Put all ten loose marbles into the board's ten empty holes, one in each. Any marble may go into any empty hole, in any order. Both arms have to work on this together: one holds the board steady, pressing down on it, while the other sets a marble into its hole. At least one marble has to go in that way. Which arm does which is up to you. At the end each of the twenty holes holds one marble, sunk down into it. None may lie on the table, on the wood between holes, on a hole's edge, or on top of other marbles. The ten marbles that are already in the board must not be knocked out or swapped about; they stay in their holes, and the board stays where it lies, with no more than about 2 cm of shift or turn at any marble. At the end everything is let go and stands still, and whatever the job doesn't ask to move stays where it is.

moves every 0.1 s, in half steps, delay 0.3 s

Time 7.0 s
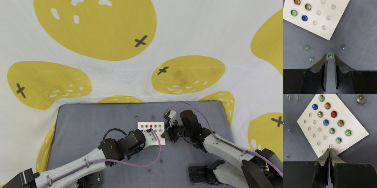C566 R528708284425564516554547570001 L496699271546586523545500411013

R506510492496500496500 L548514541507506486490
R506510492496500496500 L542500532509506484490
R506510492496500496500 L539490528509504484490
R506510492496500496500 L533484526509504484490
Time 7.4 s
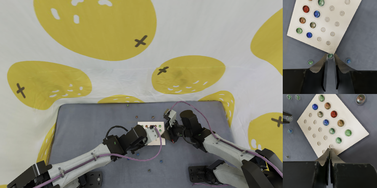C566 R528708284425564516554547570001 L501703275550584524543500410013

R506510492496500496500 L527482522507502486490
R506510492496500496500 L523482519507502488490
R506510492496500496500 L519484517507502490490
R506510492496500496500 L519484517505502490490
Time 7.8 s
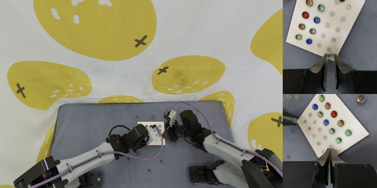C566 R528708284425564516554547570001 L503705277552582524542500409013

R506510492496500496500 L519484517505502490490
R506510492496500496500 L517486515504502492490
R506510492496500496500 L513488511504502492490
R506510492496500496500 L512490507502502494490
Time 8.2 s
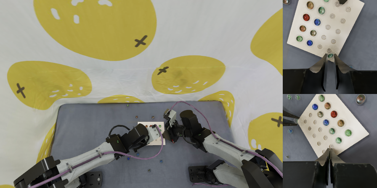C566 R528708284425564516554547570001 L504704277553581525542500409013

R506510492496500496500 L506494504
R506510492496500496500 L502496502
R506510492496500496500
R506510492496500496500
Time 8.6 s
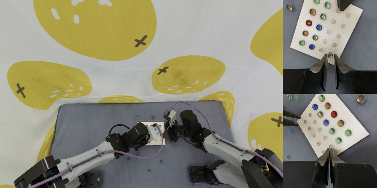C566 R528708284425564516554547570001 L506703279556579525541500409013

R506510492496500496500
R506510492496500496500
R506510492496500496500 L496506498500500502490
R506510492496500496500 L494512498498500504490
R506510492496500496500 L492518496498500506490
R506510492496500496500 L490522495496498508490
R506510492496500496500 L490524495496498508490
R506510492496500496500 L492522496496498508490
